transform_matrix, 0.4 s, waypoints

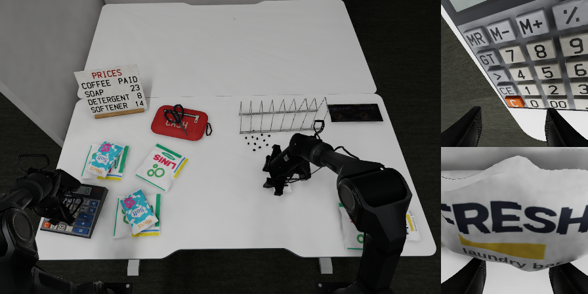R 359 -146 16, 1 30 -95, -100 6 1, 52. L 229 509 66, -9 42 -91, -49 -81 -33, 52. Camera 14 -7 861, 48 2 -88, 0 -100 -2
right matrix: -0.057 -0.998 0.008 0.359 -0.951 0.057 0.303 -0.146 -0.303 0.010 -0.953 0.016; gripper: 0.052
left matrix: 0.870 -0.486 -0.085 0.229 -0.412 -0.810 0.416 0.509 -0.271 -0.327 -0.905 0.066; gripper: 0.052

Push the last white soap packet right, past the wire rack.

right matrix: -0.002 -1.000 -0.018 0.355 -0.953 -0.003 0.302 -0.221 -0.302 0.018 -0.953 0.014
left matrix: 0.870 -0.485 -0.085 0.229 -0.411 -0.811 0.416 0.509 -0.271 -0.327 -0.905 0.066
